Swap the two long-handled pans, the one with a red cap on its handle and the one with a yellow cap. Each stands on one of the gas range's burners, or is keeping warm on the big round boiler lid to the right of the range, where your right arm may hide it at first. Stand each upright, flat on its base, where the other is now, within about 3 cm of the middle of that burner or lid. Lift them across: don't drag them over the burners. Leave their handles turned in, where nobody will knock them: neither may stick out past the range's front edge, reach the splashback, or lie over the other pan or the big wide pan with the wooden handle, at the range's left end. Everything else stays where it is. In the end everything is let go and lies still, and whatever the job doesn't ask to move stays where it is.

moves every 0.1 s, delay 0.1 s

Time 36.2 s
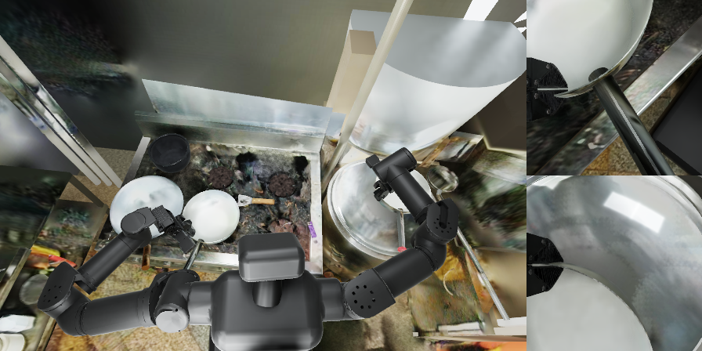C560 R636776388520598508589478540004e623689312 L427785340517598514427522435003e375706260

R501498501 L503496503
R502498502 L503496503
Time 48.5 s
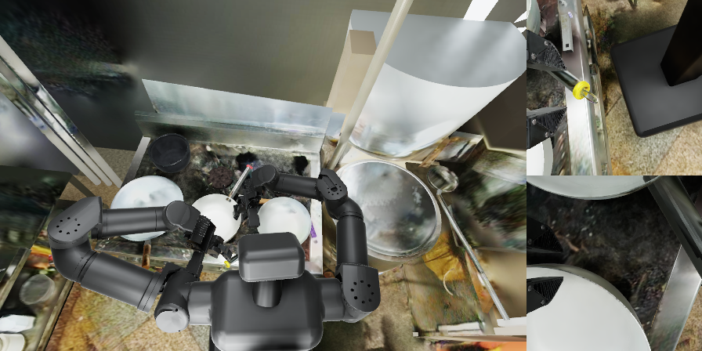C560 R475797365477597495405477481035e562702343 L465769313522597494406523523045e383667293

R508465503500501499506
R510461511500506499500e518488501
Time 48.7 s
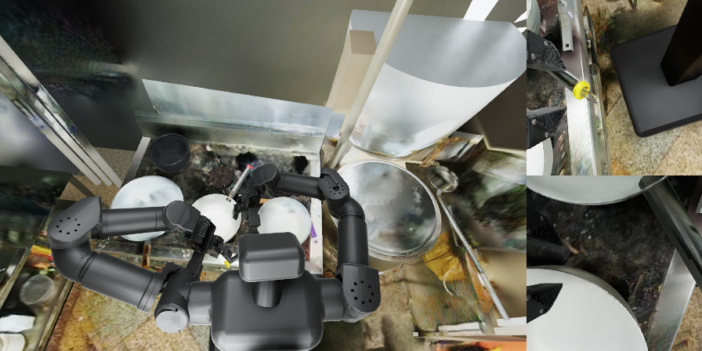C560 R476790365478598495404478482045e565699343 L465769313522597494406523523045e383667293

R513467515499511496500e516493500
R513483515497515495500
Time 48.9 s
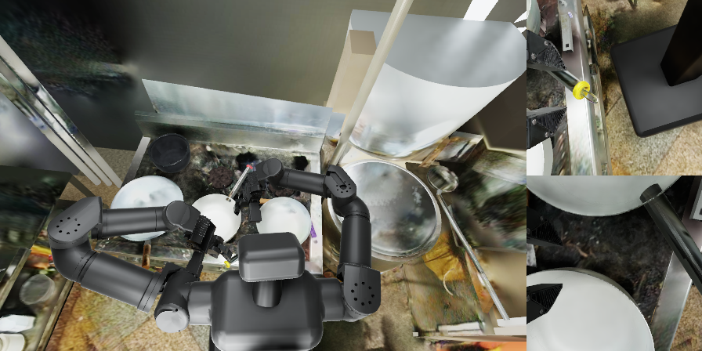C560 R480784368481598496402481490045e568697343 L465769313522597494406523523045e383667293

R510494514497516494500
R512499514497517493500
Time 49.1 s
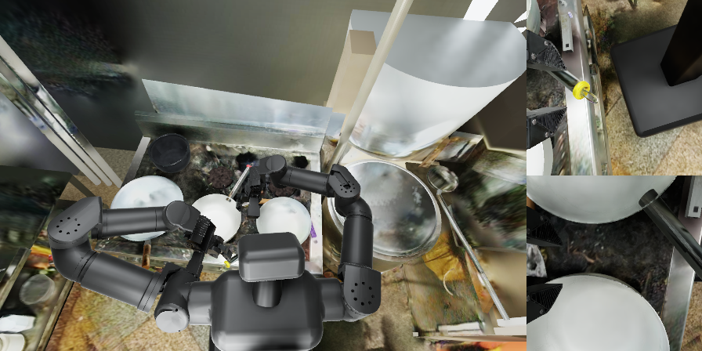C560 R481783370484599495401484499045e569697343 L465769313522597494406523523045e383667293

R512499514498517493500
R512498514498517494500
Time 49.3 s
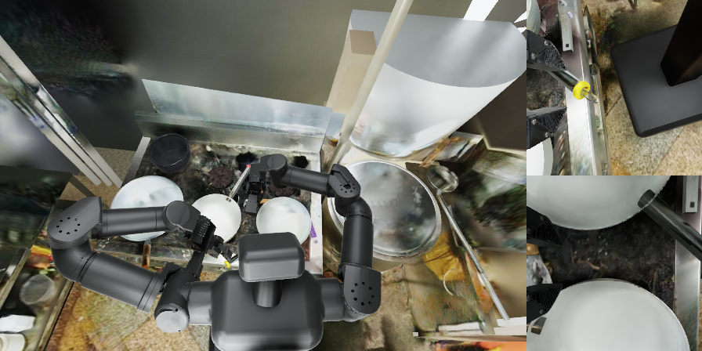C560 R484783373488599495401489512045e569697343 L465769313522597494406523523045e383667293

R512498513497516494500
R514499513497517493500
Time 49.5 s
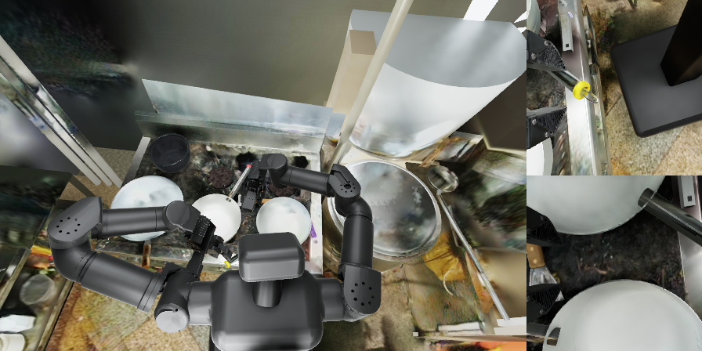C560 R488782376493600493404495527045e569697343 L465769313522597494406523523045e383667293

R513499513498517493500e498506499
R513498511498516494500e499507499
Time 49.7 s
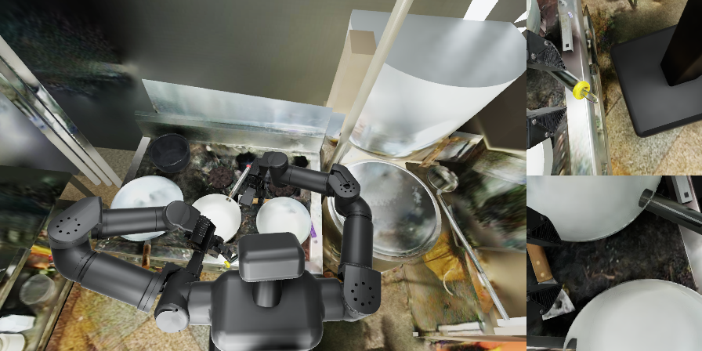C560 R491782380498600493408501539045e568697343 L465769313522597494406523523045e383667293

R513499510497517494500
R515499511497518494500
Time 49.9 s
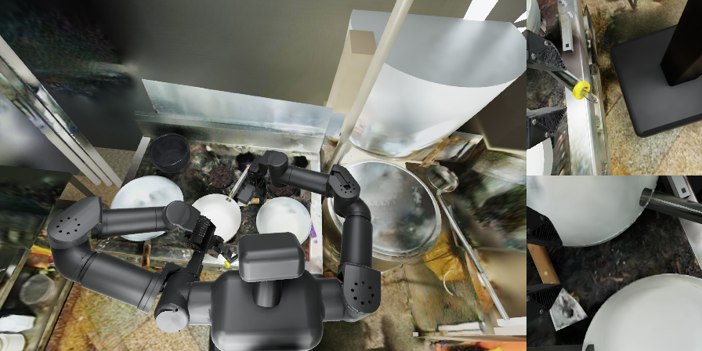C560 R495782382501600490414506551045e568698343 L465769313522597494406523523045e383667293

R514499510498517494500
R516499509498517494500
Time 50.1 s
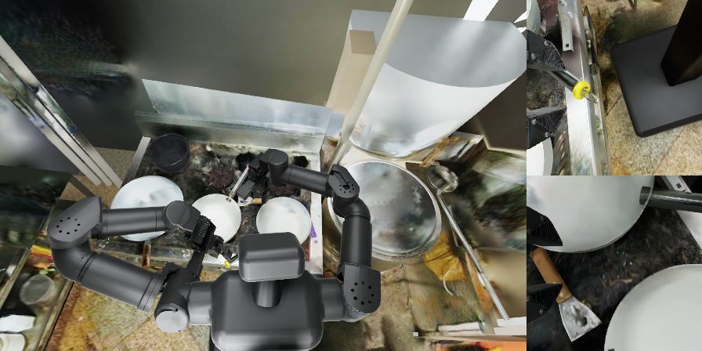C560 R497782383503599489420509559045e568698343 L465769313522597494406523523045e383667293

R516499509498517494500
R516499508498516494500
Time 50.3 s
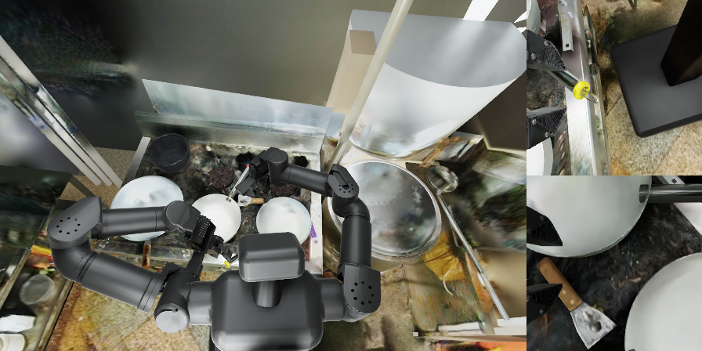C560 R502782385507599486431515570045e567698343 L465769313522597494406523523045e383667293

R514499506498513495500
R511499505498510496500
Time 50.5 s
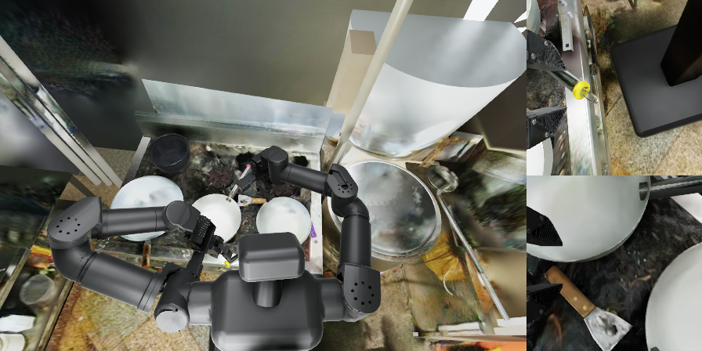C560 R504782386508598484437518575045e566698343 L465769313522597494406523523045e383667293

R506499503499506498500
R504499502499504498500
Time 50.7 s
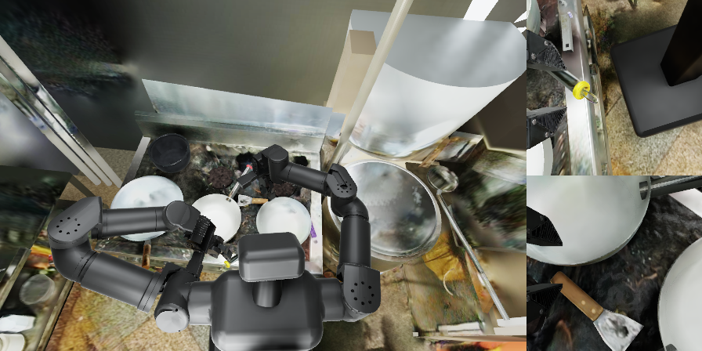C560 R506782387510598482443520579045e566698343 L465769313522597494406523523045e383667293

R506499502499505498500
R507499502500506498500
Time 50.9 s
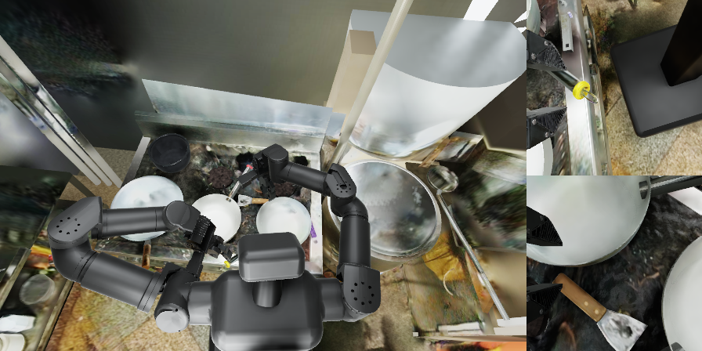C560 R507782388510598481446521581045e565698343 L465769313522597494406523523045e383667293

R507499502499506498500
R507499502499506498500
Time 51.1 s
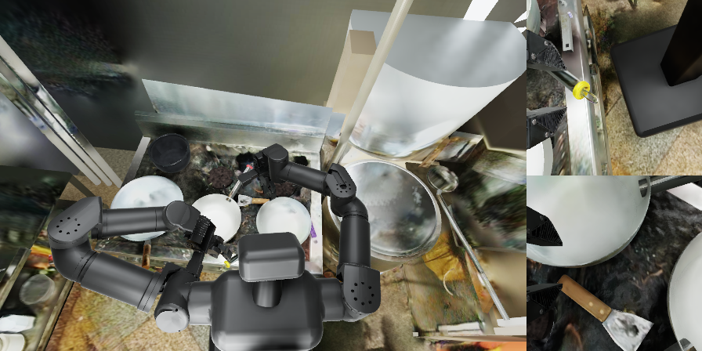C560 R508782388511598481448522583045e565698343 L465769313522597494406523523045e383667293

R506500502500506498500
R503500500e498494501
